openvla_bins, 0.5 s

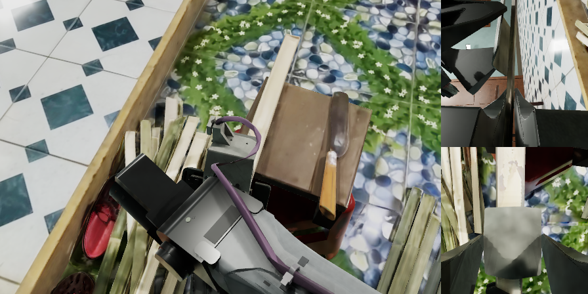R 7 116 568, 24 -9 97, 95 21 -21, 65. L -27 175 548, 0 -80 59, -4 59 80, 6. Camera 602, 0 -52 -85

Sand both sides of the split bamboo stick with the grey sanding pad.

150 95 126 132 138 138 150 129 129 132 135 153 113 0
